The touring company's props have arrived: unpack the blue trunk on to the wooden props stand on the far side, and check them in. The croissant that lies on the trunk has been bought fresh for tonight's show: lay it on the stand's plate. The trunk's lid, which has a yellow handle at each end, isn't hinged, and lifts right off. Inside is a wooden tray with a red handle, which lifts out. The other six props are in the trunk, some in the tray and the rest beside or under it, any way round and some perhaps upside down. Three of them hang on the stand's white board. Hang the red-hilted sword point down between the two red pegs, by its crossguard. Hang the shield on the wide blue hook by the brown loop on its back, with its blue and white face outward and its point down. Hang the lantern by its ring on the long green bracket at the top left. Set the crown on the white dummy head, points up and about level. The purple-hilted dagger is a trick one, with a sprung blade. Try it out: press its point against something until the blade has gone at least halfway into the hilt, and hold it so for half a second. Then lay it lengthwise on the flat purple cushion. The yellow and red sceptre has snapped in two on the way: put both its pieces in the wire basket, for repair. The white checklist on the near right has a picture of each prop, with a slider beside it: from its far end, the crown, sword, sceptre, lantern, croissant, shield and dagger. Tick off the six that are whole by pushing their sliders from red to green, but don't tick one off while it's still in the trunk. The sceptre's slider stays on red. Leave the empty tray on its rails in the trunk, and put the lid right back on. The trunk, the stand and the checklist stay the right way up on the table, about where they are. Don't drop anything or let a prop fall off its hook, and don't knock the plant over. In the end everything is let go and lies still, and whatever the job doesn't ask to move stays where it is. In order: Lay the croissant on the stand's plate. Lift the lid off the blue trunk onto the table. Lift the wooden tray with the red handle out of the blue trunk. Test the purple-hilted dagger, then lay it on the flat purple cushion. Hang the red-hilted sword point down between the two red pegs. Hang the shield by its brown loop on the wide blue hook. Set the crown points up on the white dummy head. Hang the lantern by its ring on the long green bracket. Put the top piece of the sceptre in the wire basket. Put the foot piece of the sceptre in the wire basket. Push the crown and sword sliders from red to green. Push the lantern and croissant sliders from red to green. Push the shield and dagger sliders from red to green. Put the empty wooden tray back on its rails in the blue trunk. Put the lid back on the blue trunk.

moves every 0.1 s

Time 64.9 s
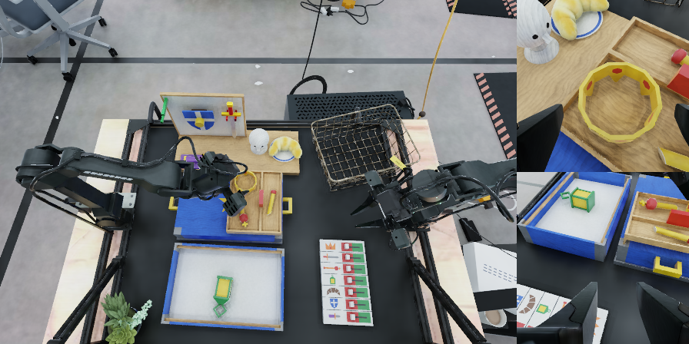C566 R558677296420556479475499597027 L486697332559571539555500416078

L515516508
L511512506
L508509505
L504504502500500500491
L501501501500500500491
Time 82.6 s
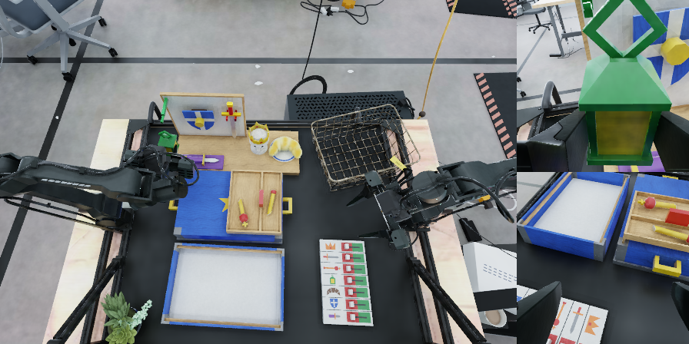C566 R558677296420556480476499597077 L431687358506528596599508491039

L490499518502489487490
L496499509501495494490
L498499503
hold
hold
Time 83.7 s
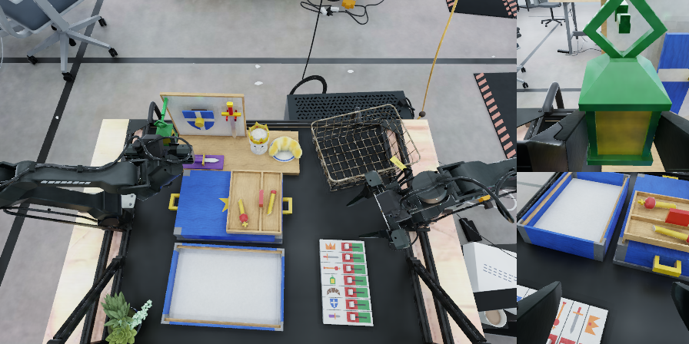C566 R558677296420556480476499597077 L429686366501527596600500499039

L501501515
L501501514
L500503508
L500505503
L500507500
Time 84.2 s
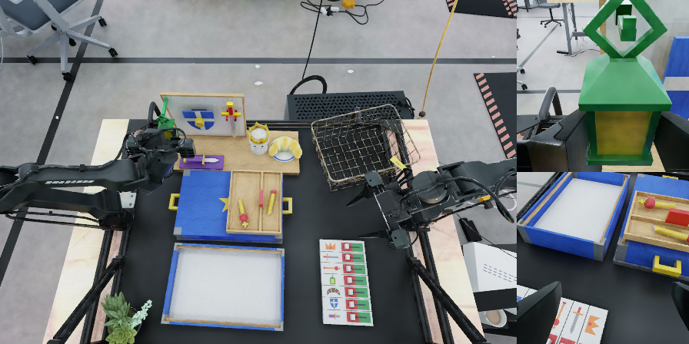C566 R558677296420556480476499597077 L429687370502527596600500498039

L500507500
L500505500
hold
hold
hold
R487502503496507497491 L500500500500500500514
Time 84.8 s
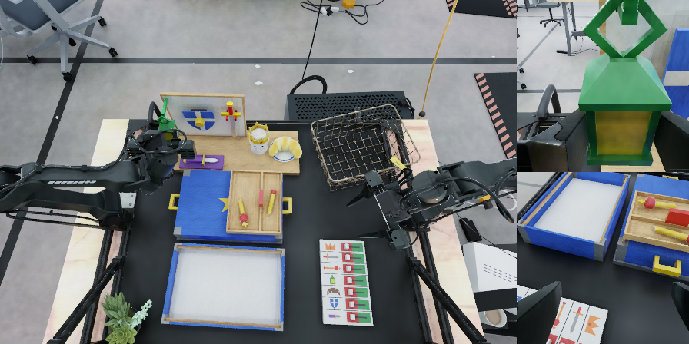C566 R557677296419556480476500597076 L429689370502527596600499498039

R474503506492515495491 L500500500500500500513
R456507509486526492482 L500501500500500501511
R445511512483533489482
R438512513481537488482 L500497490
R436515514480538487482 L500495481
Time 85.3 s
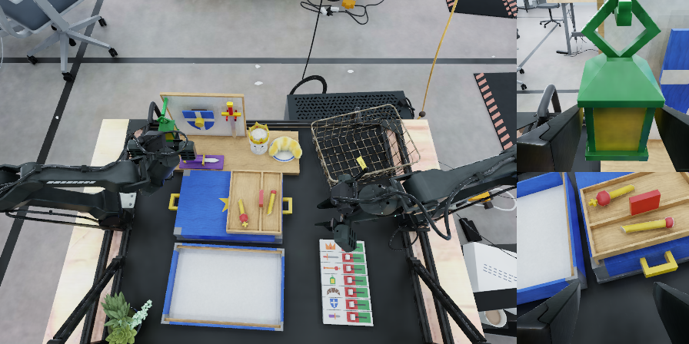C566 R533682300427568505529523593048 L430688368502527596600501498050

R436514514480539487482 L500491468500502500500
R436514513479539486482 L500489459500504500500
R438513513480538487488 L505489455496517505500
R440512512481537488494 L508491456492529509500
R450511510484531489500 L514494454489540514500
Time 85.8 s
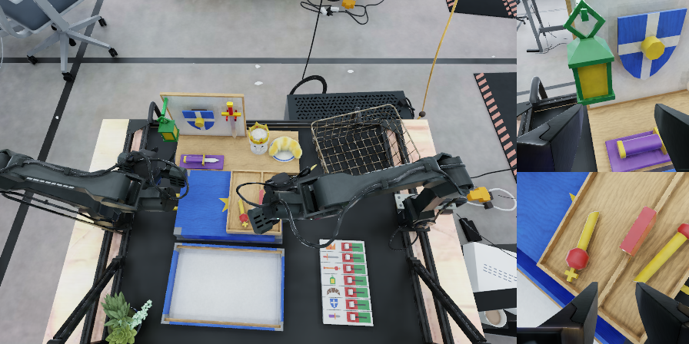C566 R504689306452585521581533549026 L431684350520533592597506477050

R458509508486527491500 L514495452488544515500
R470507505490519493500 L513496451488545516500
R479505504493513495500 L513495451488545516500
R490502502496507498500 L512495451487545515500
R497501500 L513495450487545515500
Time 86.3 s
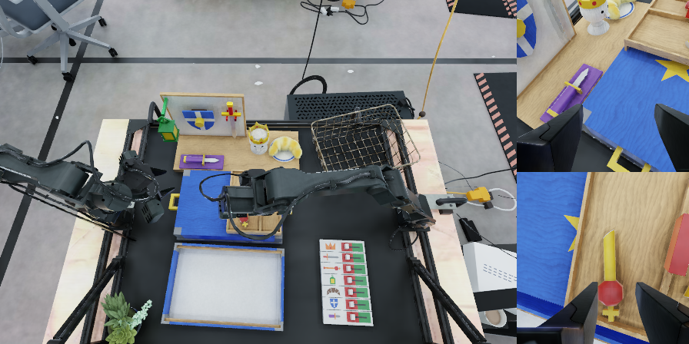C566 R490693309469593521595528516026 L439681323566564540543512410050

L511495454489541513500
L509495458490537511500
L506495469492528508500
L504496478494520506500
L502499489498510503500
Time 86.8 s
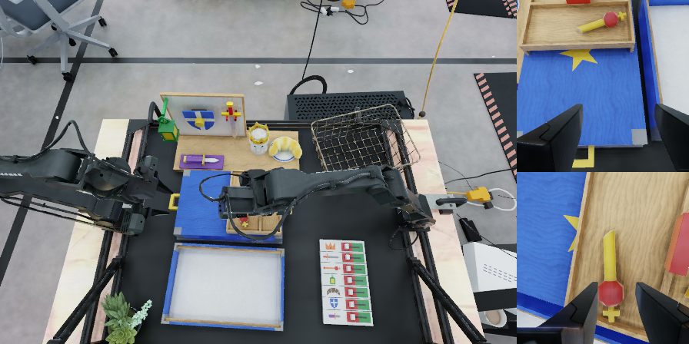C566 R490693309469593521595528515026 L442678307566575496493500400050

L501500496499503501500
hold
hold
hold
hold
R494511502500498500508
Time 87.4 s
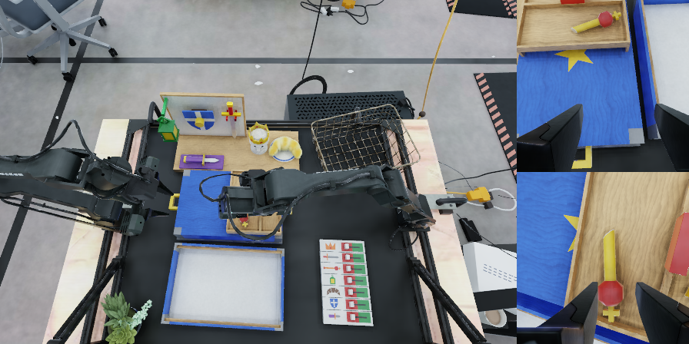C566 R490693309469593521595528516027 L442678306565576495493500400050

R489521504501496500508
R489525504501496500505
R491523505
R493516504
R496512502
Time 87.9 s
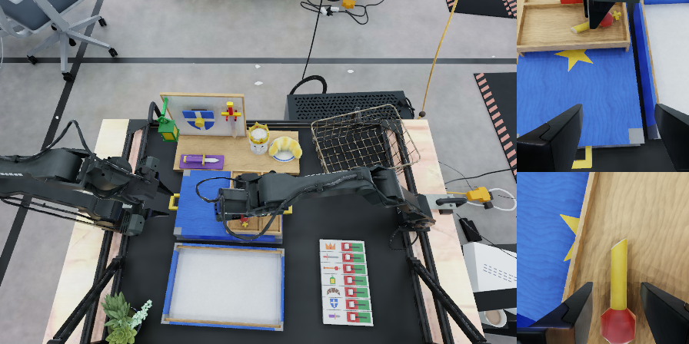C566 R486704311468593520594528520033 L442678306565576495493500400050

R498506501500500500466
R499502500500500500466
R500501500500500500479
R500501500500500500489
R500500500500500500489
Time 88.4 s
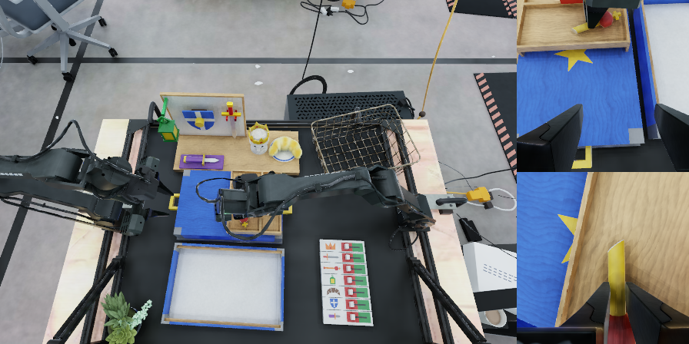C566 R485705311468593520594528520011 L442678306565576495493500400050

R500500500500500500489
R502490500
R503480500
R505473500
R507471500
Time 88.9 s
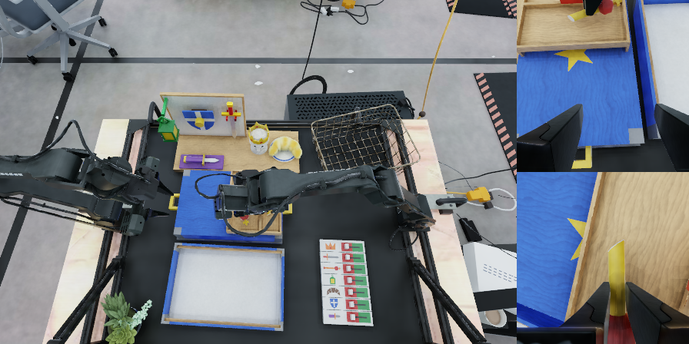C566 R487697311468593520594528520011 L442678306565576495493500400050

R505483500
R502494500
hold
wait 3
R513497509500503498490
R525492517499505498490
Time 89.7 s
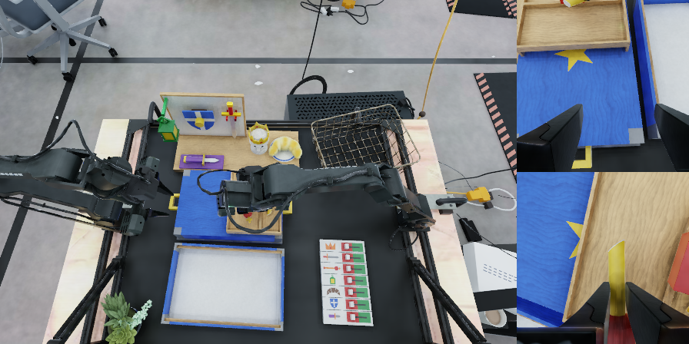C566 R491693313470593520595527519011 L442678306565576495493500400050

R540486527499507497490
R549482532499509496490
R553481535500510495490
R554482535500509495490
R554483535500509496490
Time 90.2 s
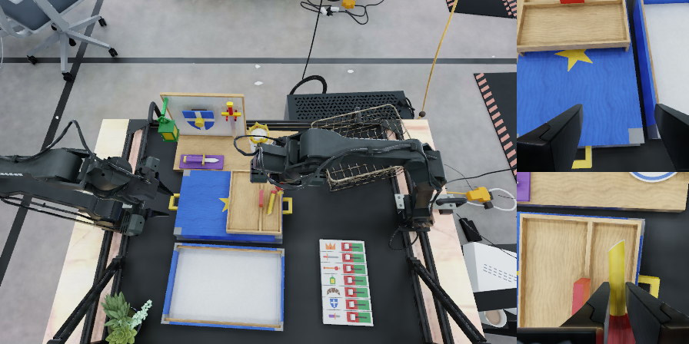C566 R515683329479595524598520503011 L442678306565576495493500400050

R555485535500510496490
R555490535499510495490
R555494536499510495490
R555501536500509495490
R555505536500509495490
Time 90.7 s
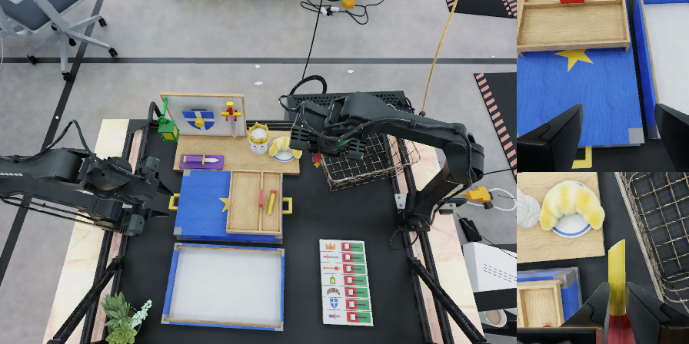C566 R542679348491596525598513486011 L442678306565576495493500400050

R555509535500510495490
R555510536500510495490
R553510534500509496490
R549511533500508496490
R538517526500507497490
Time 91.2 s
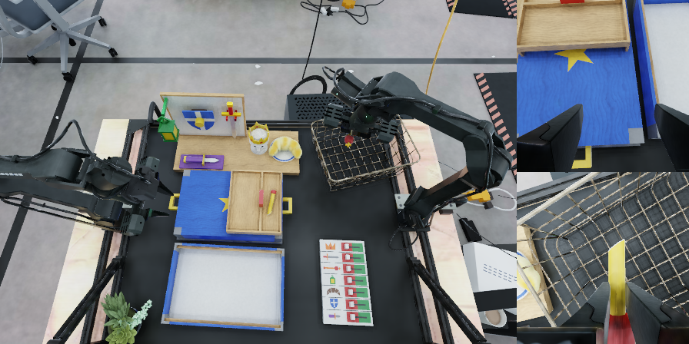C566 R568684365502597525595506471011 L442678306565576495493500400050

R529523519500505497490
R518535511500503498490
R511543507
R506549504
R503550503
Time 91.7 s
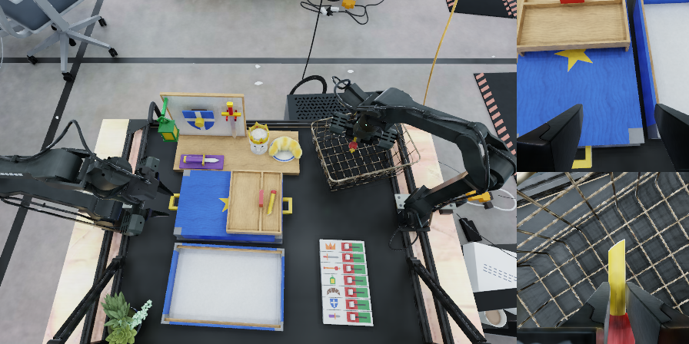C566 R575701369505597525594504467011 L442678306565576495493500400050

R502542501
R502534500
R501524501
R501521501
R501518501
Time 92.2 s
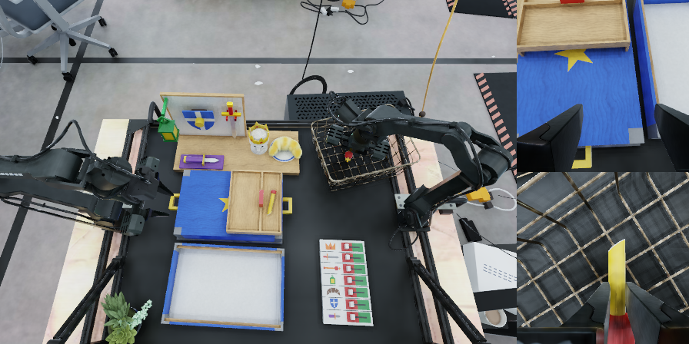C566 R576718370505597525594504467011 L442678306565576495493500400050

R501517500
R501510500
R500503500
hold
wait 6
R500501499500500500514
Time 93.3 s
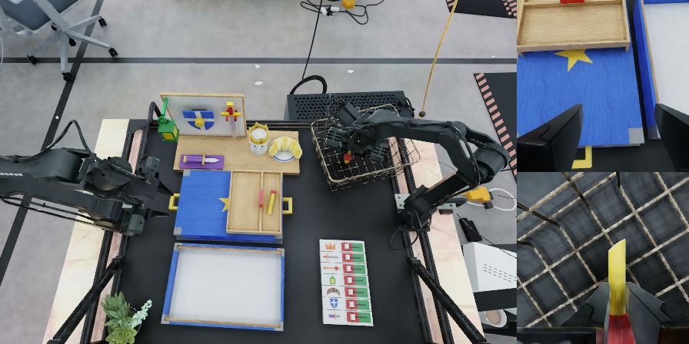C566 R577721370505597525594504467012 L442678306565576495493500400050

R500501500500500500513
R501486500500500500511
R501471499
R500454499
R502447497
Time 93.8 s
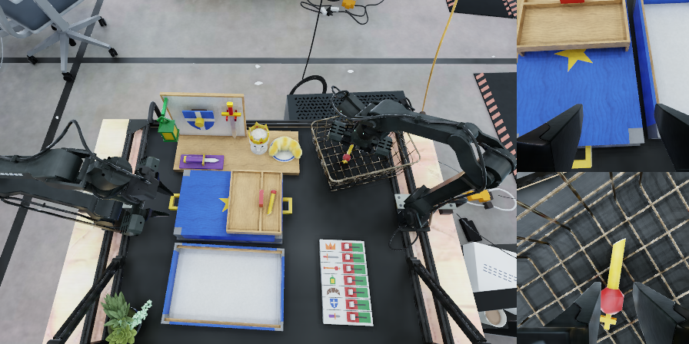C566 R577712370505597525594504467023 L442678306565576495493500400050

R501444499
R501445498
R494457492
R487469488501499502500
R475485478501499503500
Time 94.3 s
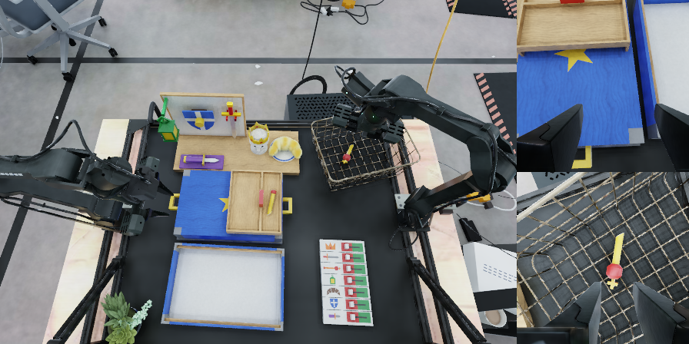C566 R573687366503597526595505468023 L442678306565576495493500400050

R466494472501499504500
R455501463501498505500
R450505458501498505500
R447506455501497505500
R446505456502498506500
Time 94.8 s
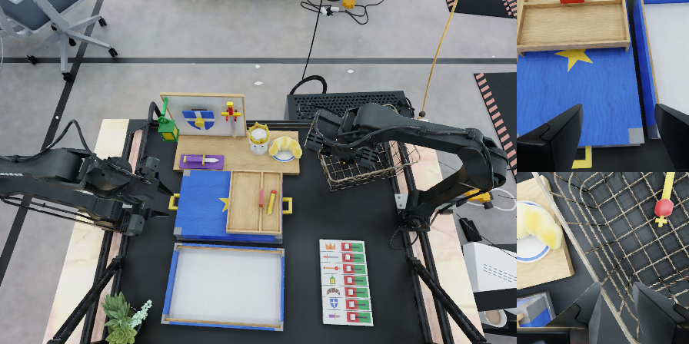C566 R549688346495596528595513472023 L442678306565576495493500400050

R447504457502498506500
R447504456502497506500
R447504456501498506500
R447504456501498505500
R451503459501498505500
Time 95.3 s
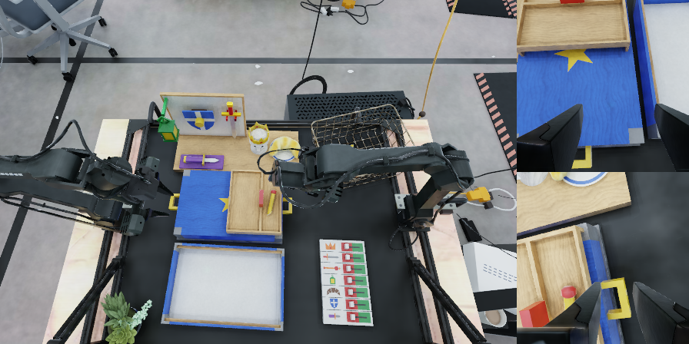C566 R523691324485594531594523476023 L442678306565576495493500400050

R455503462502498505500
R466503472502498503500
R475503479501499502500
R488501491
R496500498
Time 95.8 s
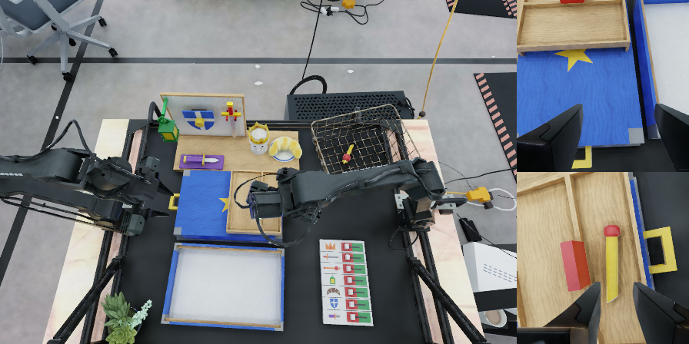C566 R510693313480592533594528479023 L442678306565576495493500400050

hold
hold
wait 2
R497512503500499500500
R493524507501498500500
R493527508
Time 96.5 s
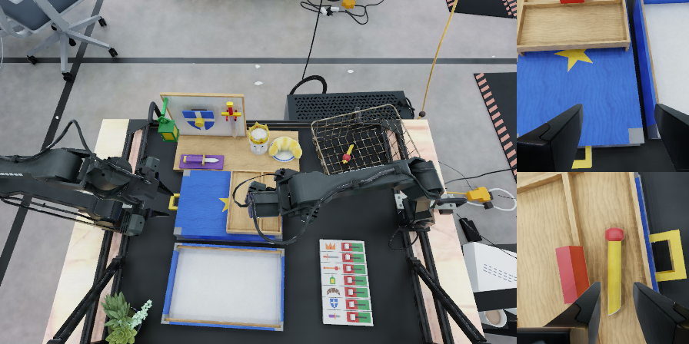C566 R509699315480592533594528480023 L442678306565576495493500400050

R494522507
R496516506
R497513505
R499507502500500500477
R500502501500500500477
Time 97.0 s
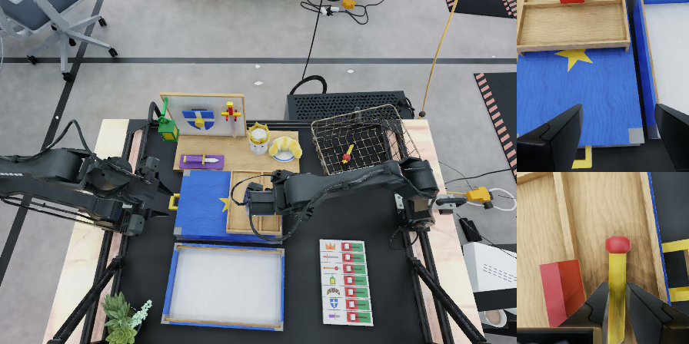C566 R507705317480592534594528481012 L442678306565576495493500400050

R501500500500500500487
R500500500500500500489
R500500500500500500489
R500500500500500500489
R500494500
R501489500
R501480500
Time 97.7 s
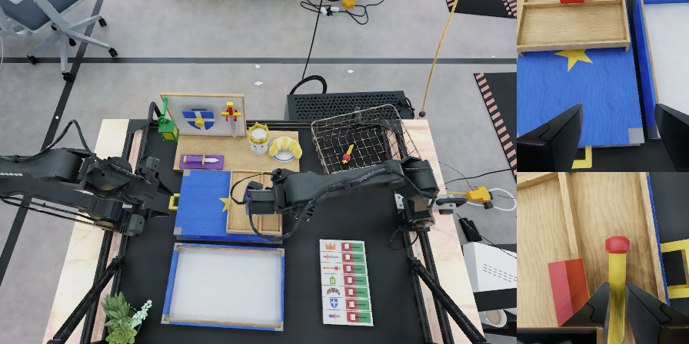C566 R507702317480592534594528481011 L442678306565576495493500400050

R501475500
R501476500
R501480500
R501490500
R500496500
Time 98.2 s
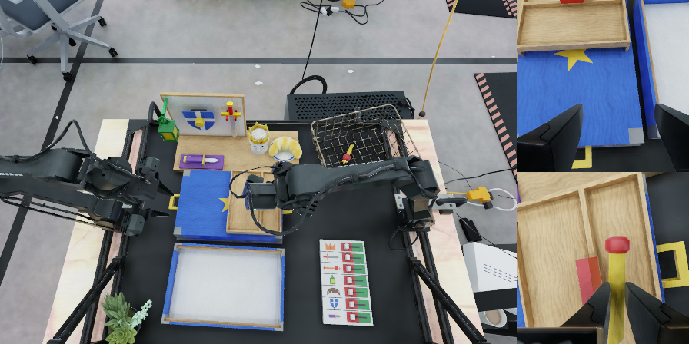C566 R508693317480592534594528481011 L442678306565576495493500400050

hold
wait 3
R513499509499501498490
R527498519499501496490
R542497530498501494490
R550496535498501492490
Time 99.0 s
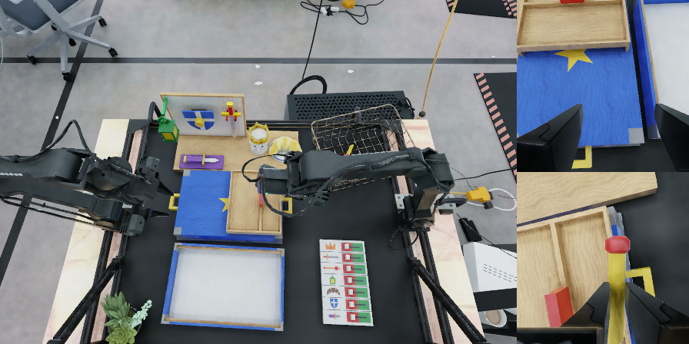C566 R519692326486594532595522479011 L442678306565576495493500400050

R554495536498502492490
R555494537498502492490
R555495537498502492490
R555495537498502492490
R555494537498502492490
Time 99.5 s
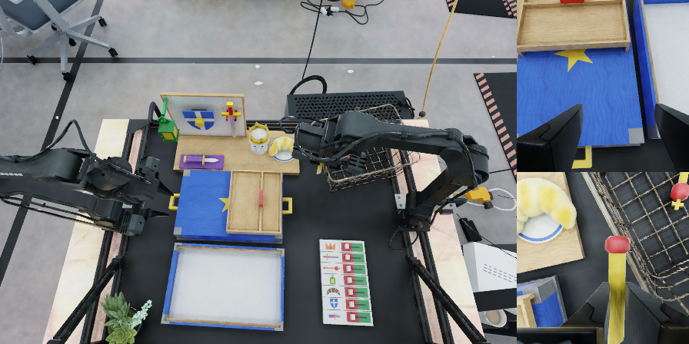C566 R544689343499596528596509475011 L442678306565576495493500400050

R555494537498502492490
R555494537498502491490
R555494537498502491490
R550495534498501492490
R546497530499501493490
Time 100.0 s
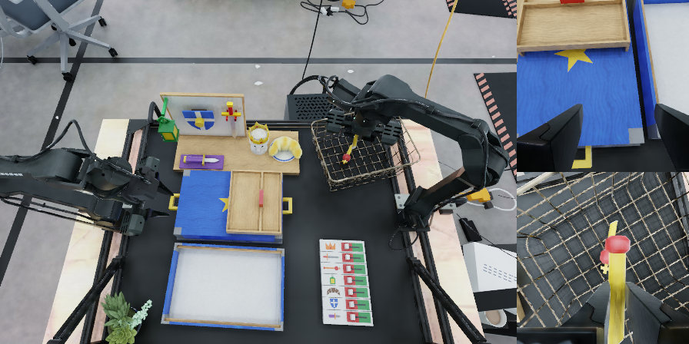C566 R573685363514596523595493471011 L442678306565576495493500400050

R535506523499501495490
R527515518499501496490
R517530511
R511540507
R505548503
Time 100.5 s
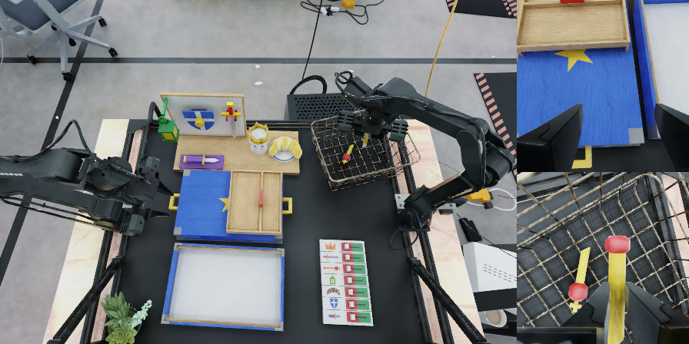C566 R583698370519596521595488471011 L442678306565576495493500400050

R503550502
R503542501
R502532501
R500524501
R501521501
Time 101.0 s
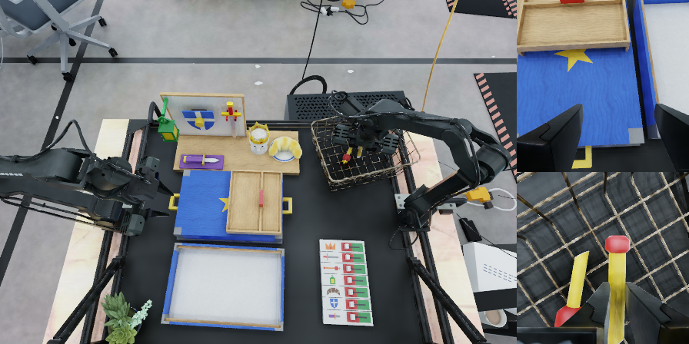C566 R585716370519596522595488470011 L442678306565576495493500400050

R501517501
R501517500
R500510500
R500504500
hold
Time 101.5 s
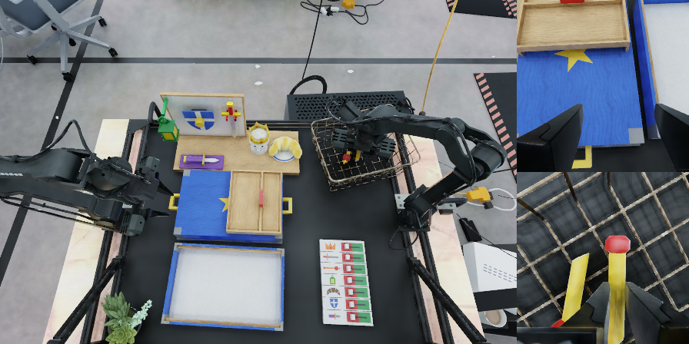C566 R585721370519596522595488470011 L442678306565576495493500400050

hold
R500500500500500499514
R500501500500500499513
R500486500500500500510
R501471499
R501455499
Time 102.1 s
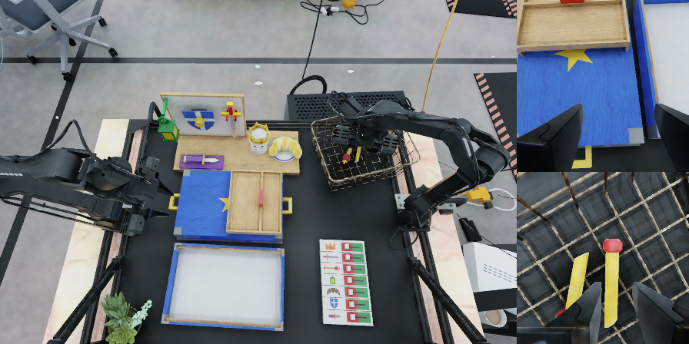C566 R585714370519596522595488470022 L442678306565576495493500400050

R501447498
R501442498
R501444496
R498456490500494500500
R496468483500489501500
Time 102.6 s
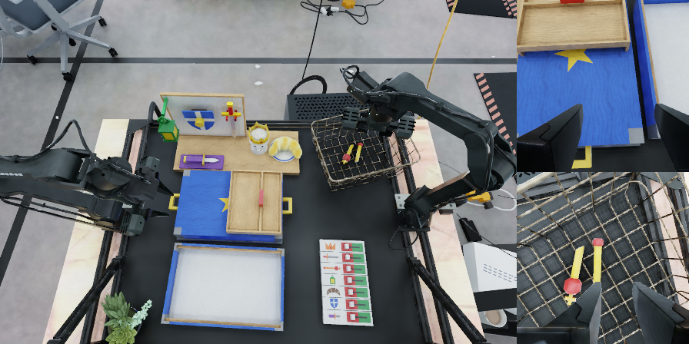C566 R585689368518596522596488474022 L442678306565576495493500400050

R491482469500481502500
R486490458500474503500
R482497445500466504500
R480500438499461505500
R479505434498460504494
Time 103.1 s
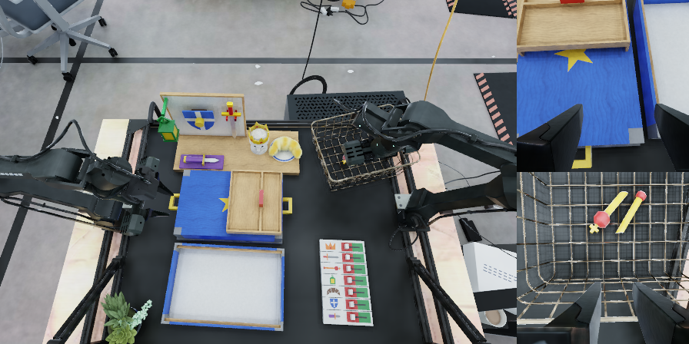C566 R577685343498597526596494528022 L442678306565576495493500400050

R479508434498460503494
R481516435497461500500
R481522437496462498500
R482531441495464495508
R482535442495465493508
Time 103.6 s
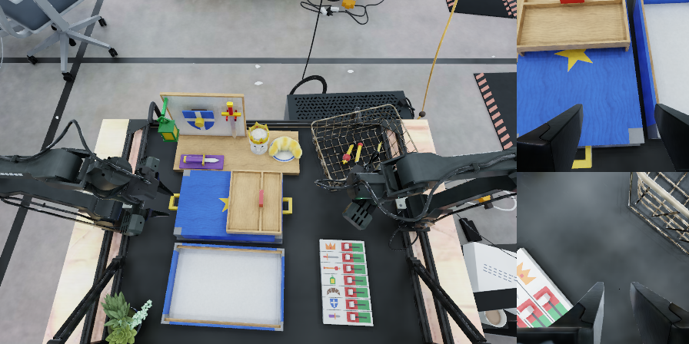C566 R568696312488598513559497581021 L442678306565576495493500400050

R483538444495466491506
R484537445495466491500
R486532452496471493500
R488527458496475494500
R491520470497482496500
